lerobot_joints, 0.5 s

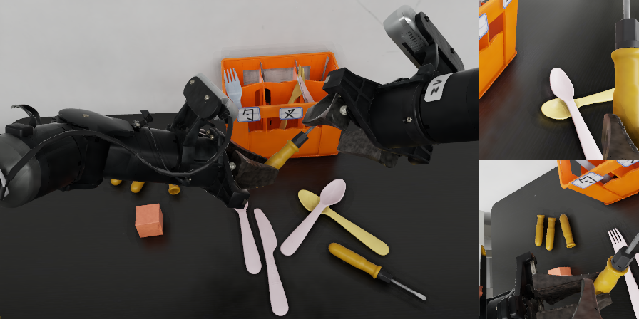R joints 30 85 -69 23 32 32, 354 -55 225, 52 55 -65, -9 -73 -68, 52. L joints -18 99 -62 -80 45 94, 356 22 153, 25 -82 -51, -89 -40 20, 17. Camera 22 38 557, 66 2 -75, -1 -100 -4
{"right_j1.pos": 29.6, "right_j2.pos": 85.0, "right_j3.pos": -68.6, "right_j4.pos": 23.1, "right_j5.pos": 31.6, "right_j6.pos": 32.2, "right_grip.pos": 52, "left_j1.pos": -17.5, "left_j2.pos": 98.7, "left_j3.pos": -62.0, "left_j4.pos": -80.5, "left_j5.pos": 45.4, "left_j6.pos": 94.3, "left_grip.pos": 17}

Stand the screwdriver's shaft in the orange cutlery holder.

{"right_j1.pos": 29.4, "right_j2.pos": 86.8, "right_j3.pos": -69.5, "right_j4.pos": 24.0, "right_j5.pos": 30.9, "right_j6.pos": 41.3, "right_grip.pos": 53, "left_j1.pos": -16.8, "left_j2.pos": 98.0, "left_j3.pos": -61.6, "left_j4.pos": -82.3, "left_j5.pos": 45.6, "left_j6.pos": 94.5, "left_grip.pos": 0}
